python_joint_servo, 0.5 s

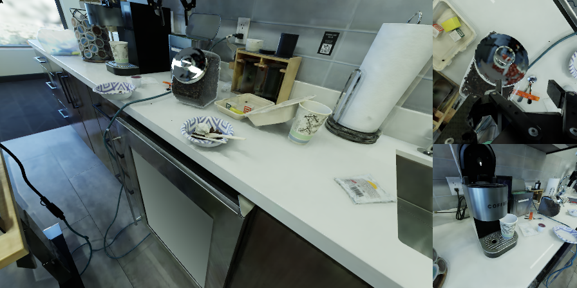R joints -13 2 -3 -107 7 119 -65, 601 -139 271, 19 7 -98, -71 70 -9, 68. Camera 207 -673 282, 64 52 -56, 67 -73 10
arm.servo_j([-0.218, 0.040, -0.051, -1.876, 0.129, 2.085, -1.135])
arm.gripper.move(0.068)

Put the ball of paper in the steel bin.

arm.servo_j([-0.283, 0.035, -0.118, -1.940, 0.100, 2.048, -1.539])
